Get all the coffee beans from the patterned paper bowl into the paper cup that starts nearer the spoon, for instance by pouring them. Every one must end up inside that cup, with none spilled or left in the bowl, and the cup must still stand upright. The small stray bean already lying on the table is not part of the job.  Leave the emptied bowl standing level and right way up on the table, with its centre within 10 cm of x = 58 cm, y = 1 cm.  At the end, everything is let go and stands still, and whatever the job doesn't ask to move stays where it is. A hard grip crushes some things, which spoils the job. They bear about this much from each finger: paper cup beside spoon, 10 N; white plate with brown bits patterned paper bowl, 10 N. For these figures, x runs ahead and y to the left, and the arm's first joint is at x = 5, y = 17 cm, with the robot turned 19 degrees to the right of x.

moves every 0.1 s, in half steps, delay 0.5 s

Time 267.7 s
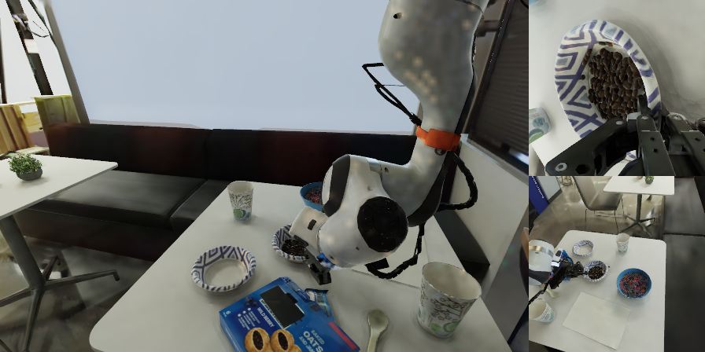C523 R524615379484574566517568428009e582460340

R510408490492498500500
R519374473488510497500
R528350455484520495500
R533346439474526491500
R539352430466528489500
R549368422462530490500
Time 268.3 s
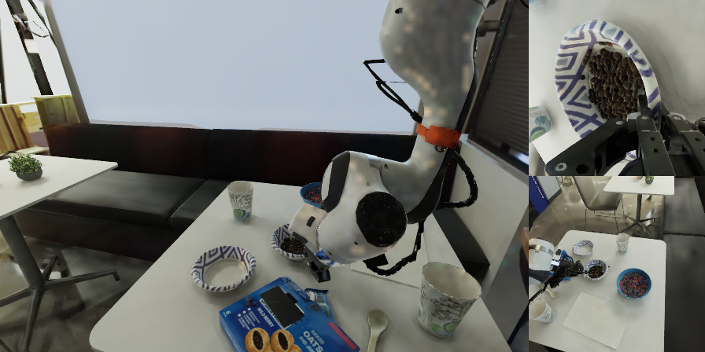C523 R523611379484574565518567428009e584457339

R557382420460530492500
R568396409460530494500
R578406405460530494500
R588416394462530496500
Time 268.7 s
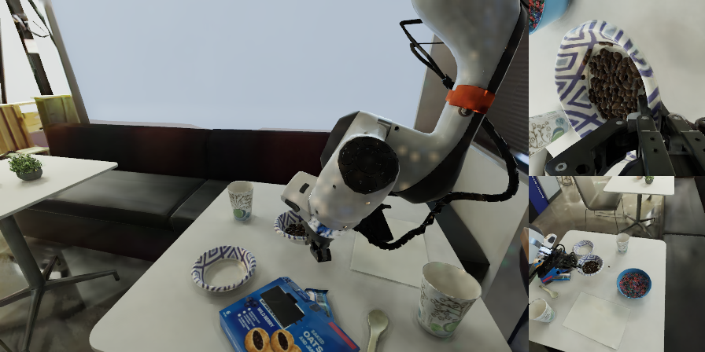C523 R525592372498581559510558419009e594445333

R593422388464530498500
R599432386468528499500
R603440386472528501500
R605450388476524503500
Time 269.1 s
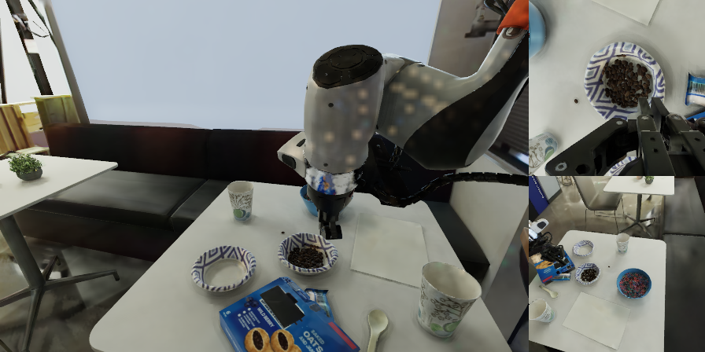C523 R532578357511592537497538407008e607434326

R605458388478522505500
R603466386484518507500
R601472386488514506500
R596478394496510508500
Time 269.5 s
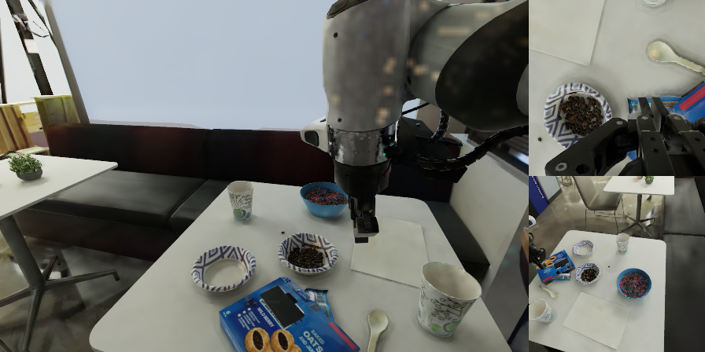C523 R544570338519597514482517403008e620428317

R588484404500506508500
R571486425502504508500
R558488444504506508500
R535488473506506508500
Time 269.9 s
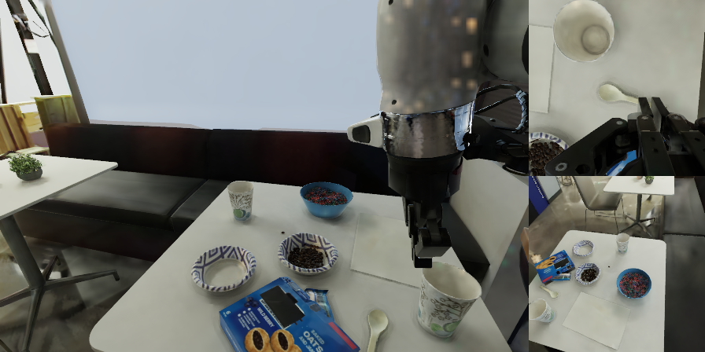C523 R559567317521598498471504404008e635425307

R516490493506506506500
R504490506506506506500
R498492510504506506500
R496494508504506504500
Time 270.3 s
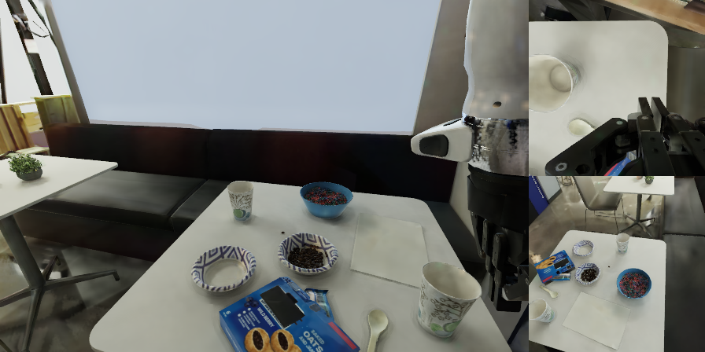C523 R571566302520598495471501404008e647425300

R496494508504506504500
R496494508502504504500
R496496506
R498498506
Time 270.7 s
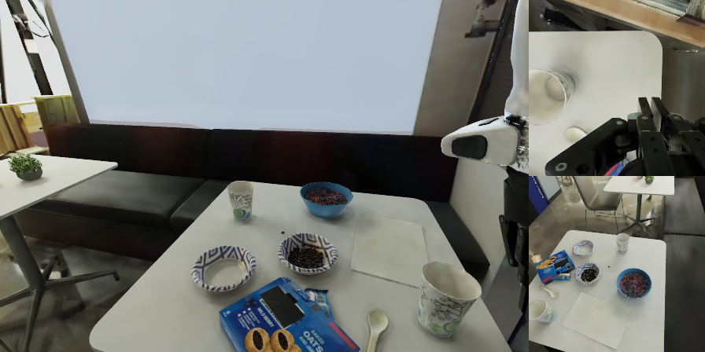C523 R573566300519598497471502404008e653426299

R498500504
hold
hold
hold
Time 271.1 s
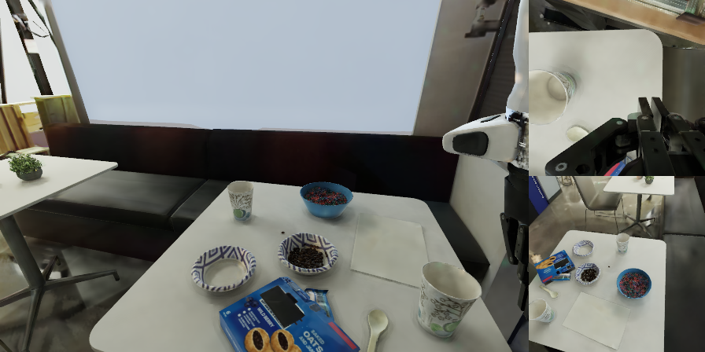C523 R573565300518598497469503405008e654426298

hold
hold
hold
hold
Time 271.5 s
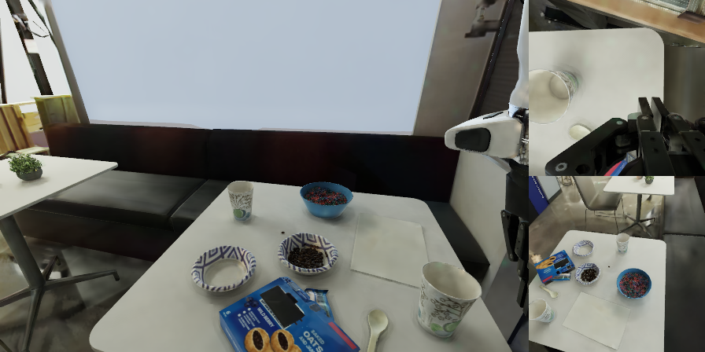C523 R573565301517598497468503405008e655426298

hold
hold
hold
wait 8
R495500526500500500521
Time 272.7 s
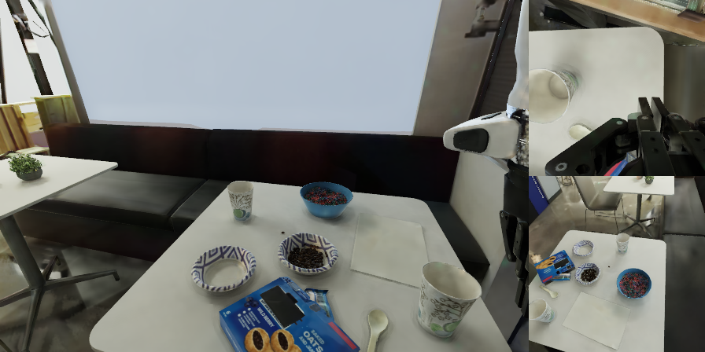C523 R573565301517598497468503405008e655426298

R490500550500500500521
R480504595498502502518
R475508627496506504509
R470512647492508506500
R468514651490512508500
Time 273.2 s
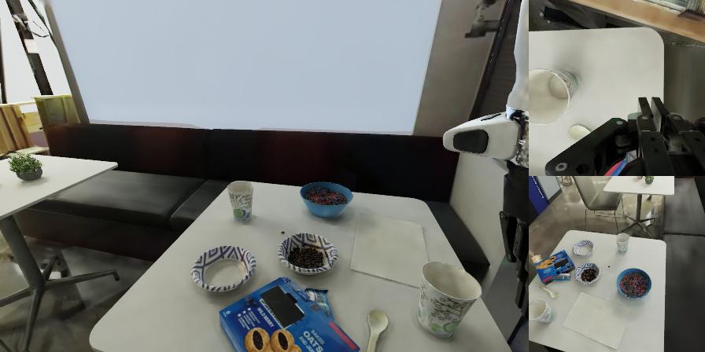C523 R573565301517598497469503405011e654426299

R462516652486514511500
R458516650483516513500
R456520650481518517500
R454522650479520519500
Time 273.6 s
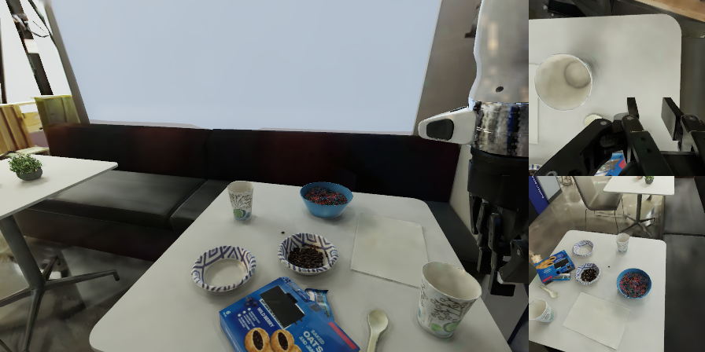C523 R570566317514599496467501406030e650425301

R450526648475524521500
R446528646473524523500
R442534647471526525500
R438538649471528527500
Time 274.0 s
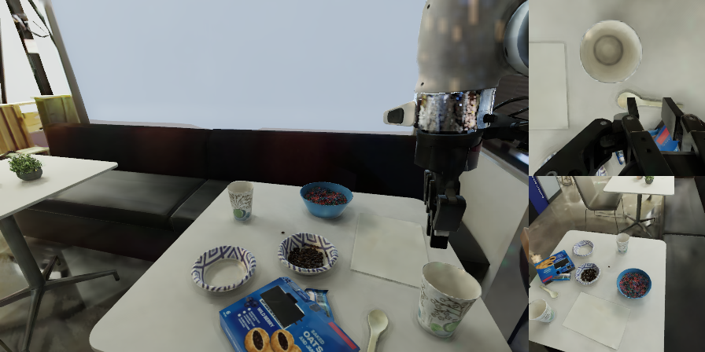C523 R566567340506599489460492409030e642424308

R438542639469528527500
R435544631465528529500
R433546613463528532500
R432546603463528536500
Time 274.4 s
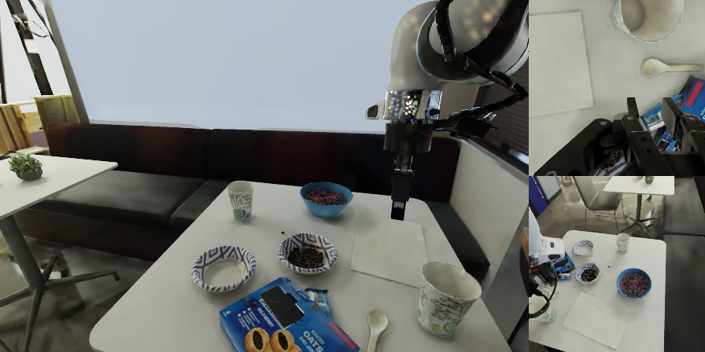C523 R562570359494597479451478415030e632425319

R433544583465528535500
R435542569469526533500
R436542551473522529500
R434542539477518527500
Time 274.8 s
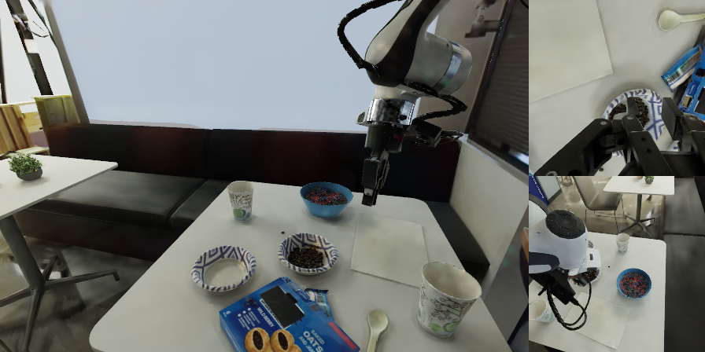C523 R556577382475591467442459430030e619432336

R435536523483512523500
R436532511487506519500
R444518502491502514500
R450504500493500512500
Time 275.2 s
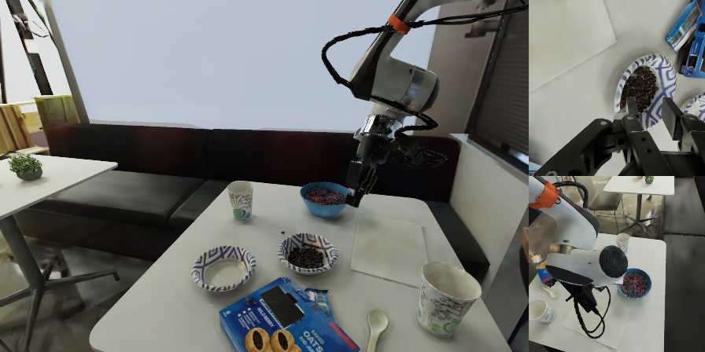C523 R552586393458582461439442445030e612441350

R456490500495502512500
R462480502497502512500
R466476501497502512500
R468474501496502510500
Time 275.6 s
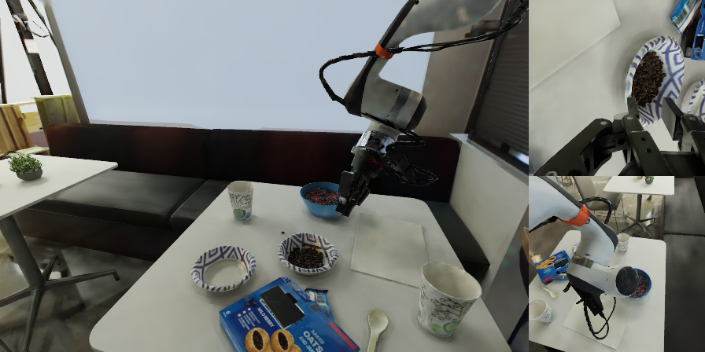C523 R549595396452577458440437451030e608448357

R468476499496502510500
R468476499496502510500
R474478499496500510500
R484482499496500506500
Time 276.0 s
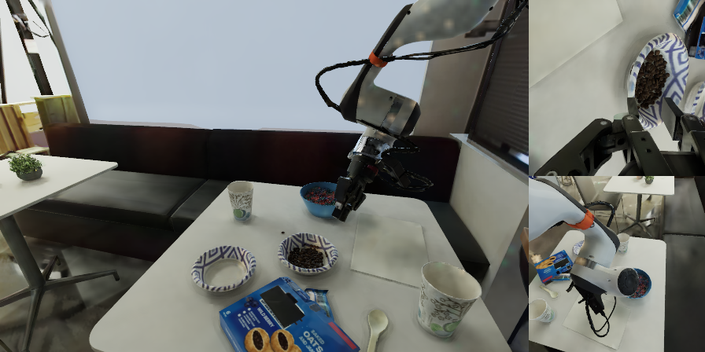C523 R547597396452577458440436452030e607450359

R494488500
R500494500
hold
hold
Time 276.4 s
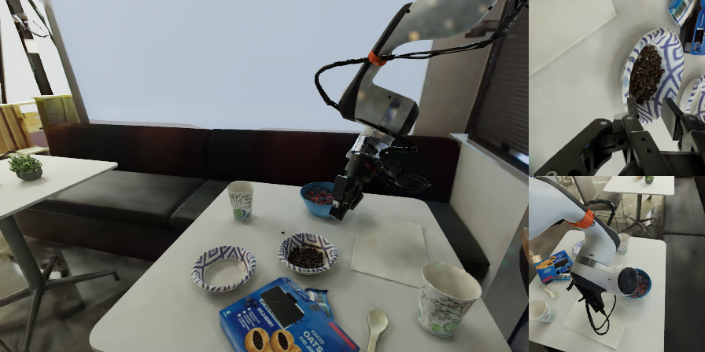C523 R544595396449575457442434452030e607450359

hold
hold
hold
hold
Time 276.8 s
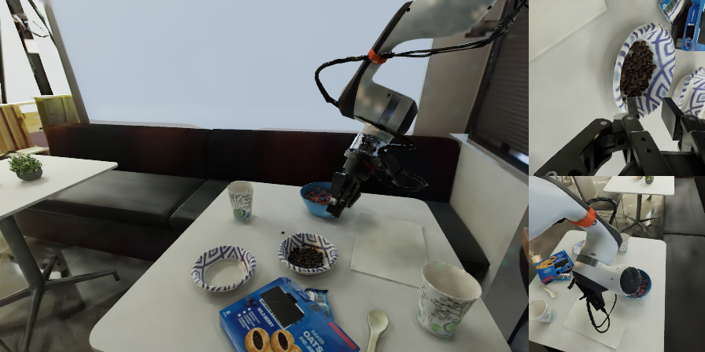C523 R543594396448574457443432453030e608451360

R500512496
R498524496
R496538494500498500500
R494550496
R494558498502496500500
R490564504
R488564508
R488566510504498498500
R486560509
R484554507
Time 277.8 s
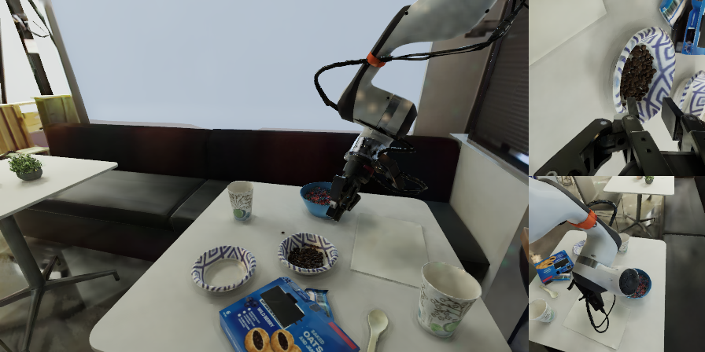C523 R543597394448573455444431453030e607452361

R480548503
R480546501
R480544501
R482544501506500498500
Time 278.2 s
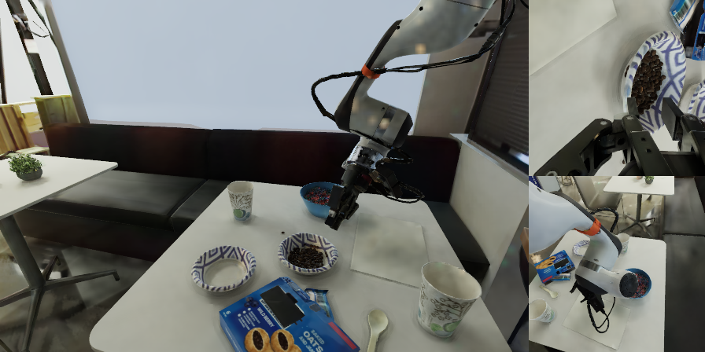C523 R542603393449572454445431453030e604456363

R482544501506500498500
R484544501506500498500
R484542501506500498500
R486540501506500498500
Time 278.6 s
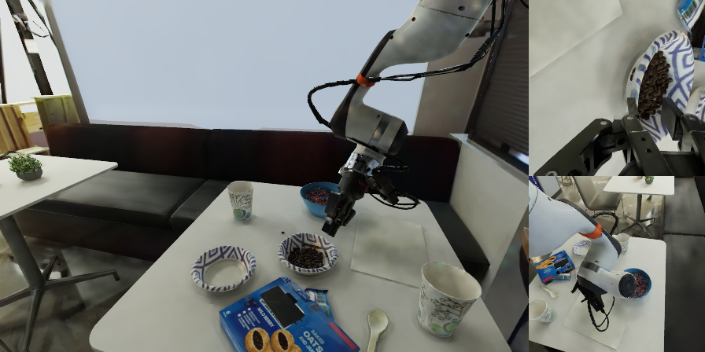C523 R539606391449572453445431453030e603459365

R486538503506500498500
R488536502506500496500
R490532504506500496500
R492530506506500496500
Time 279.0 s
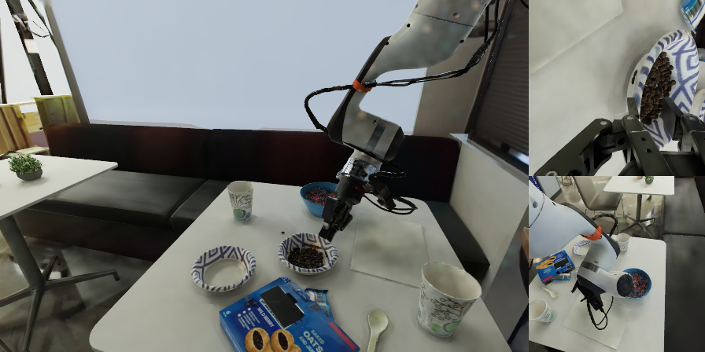C523 R537609390448572453445430453030e601462366

R494528506506500496500
R496526508506502496500
R496524508506502498500
R496524508506502498500
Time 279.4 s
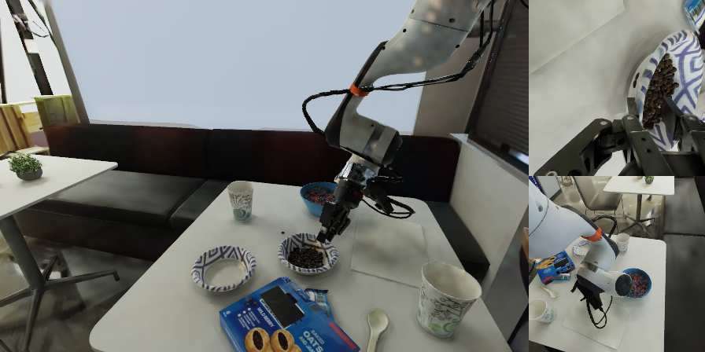C523 R536611389448572453446430453030e601463366

R498524508506500498500
R498520506
R498514504
R498508504
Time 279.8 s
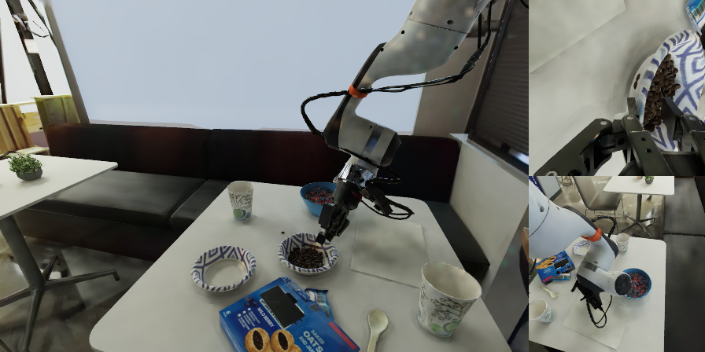C523 R536612389449572453446430453030e600464366

R498502504
hold
hold
hold
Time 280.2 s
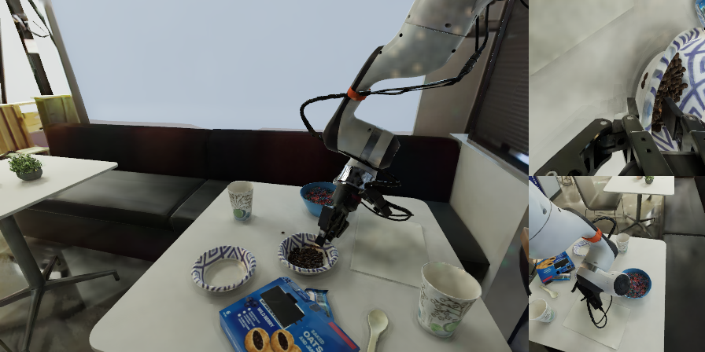C523 R535614389449573455445432452030e599465366

R504498500
R504498500
R504498500
R504498500
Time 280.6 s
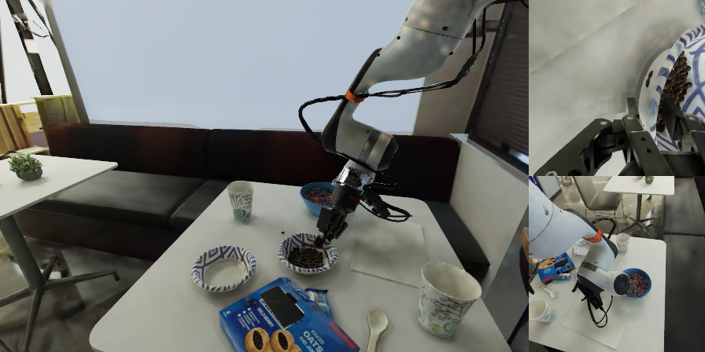C523 R535615390449574455445432451030e599466366

R504498500
R504498498
R502498498
R502498498
R502498498
R502498498
R502498498
R502498496
R502498496
R502498496500500500479
R500498498500500500479
R500496498500500500482
R500496498500500500492
R500496498
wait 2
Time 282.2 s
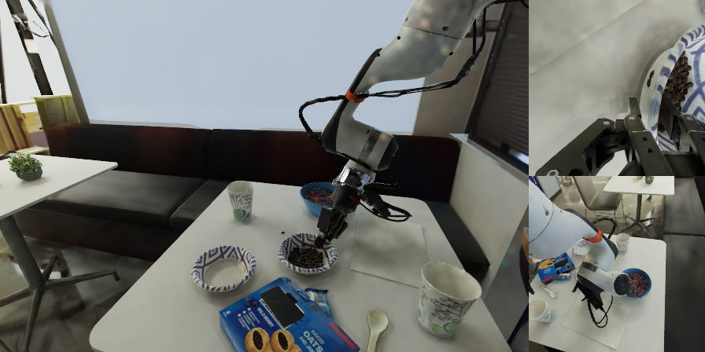C523 R535615390449574455445432451021e599466366

hold
hold
hold
hold
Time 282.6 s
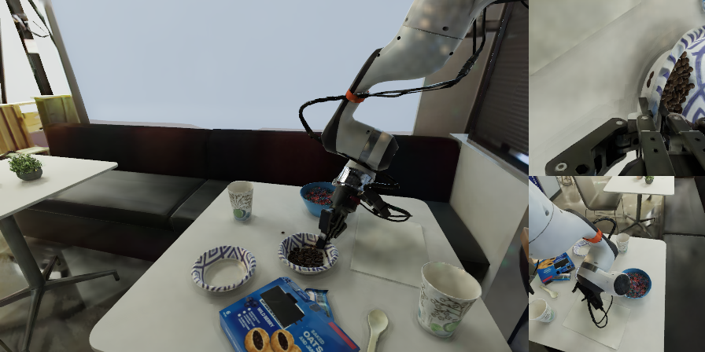C523 R535615390449574455445432451009e599465366

hold
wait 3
R498496500
R500490500
R500478500
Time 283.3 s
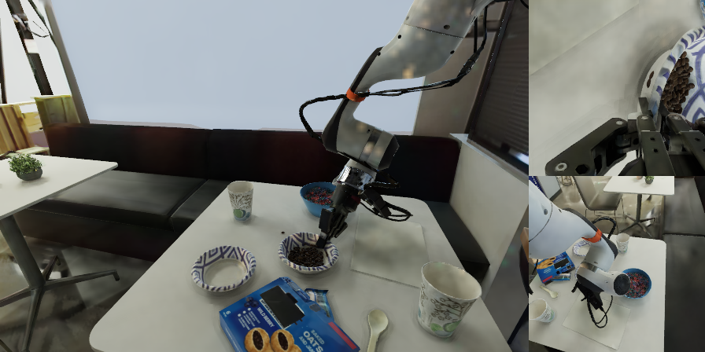C523 R535614390449574455445432451009e599464366

R500468500
R500462500
R502460498
R504468496
R506476496
R506486496496500496500
R506492496496500496500
R506496496496500496500
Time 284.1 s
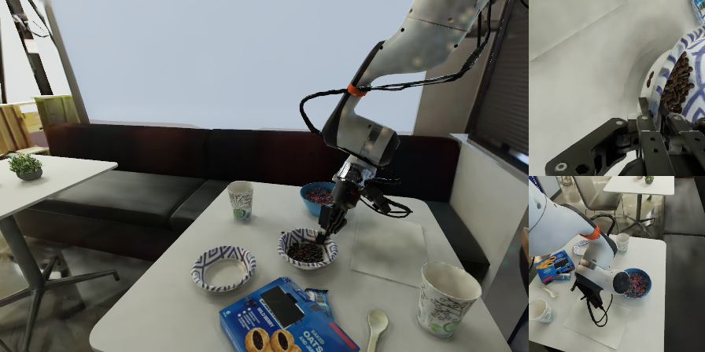C523 R535610390449574456446433450009e600462365

R506498496496500496500
R506498498496500496500
R504498498496500496500
R504498500
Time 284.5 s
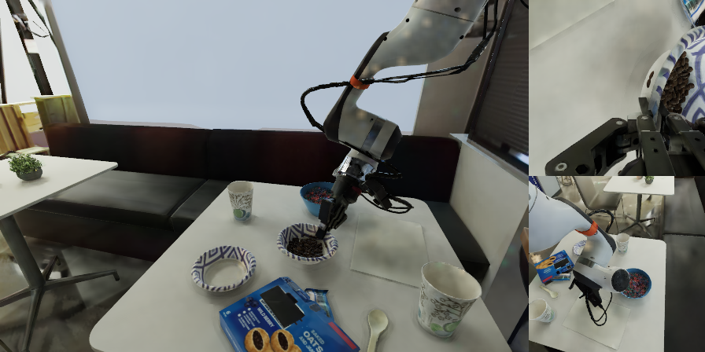C523 R535607390448574457446432450009e601460363

hold
hold
hold
hold
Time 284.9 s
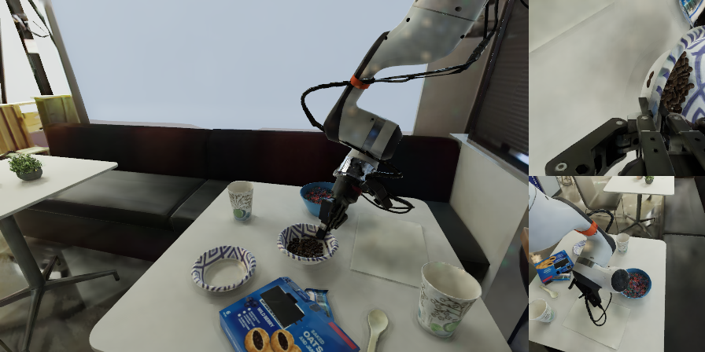C523 R535607390448574456445432451009e601459363

hold
hold
R502490500502500500500
R508480498504500498500
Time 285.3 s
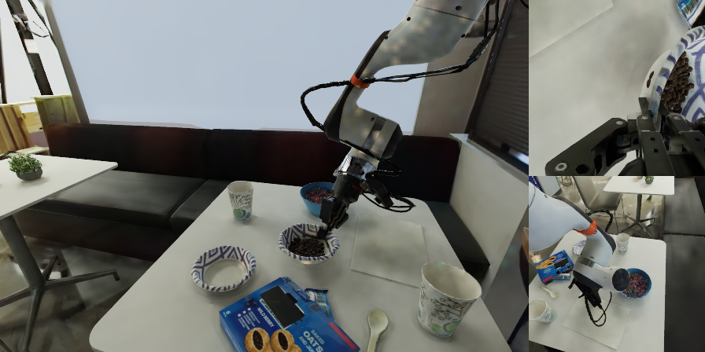C523 R535607389449574455444433451009e601459363

R520458495504498498500
R534440491504496496500
R549420484506488490500
R561404479509482484500
R571396475515478475500
R573392469519476471500
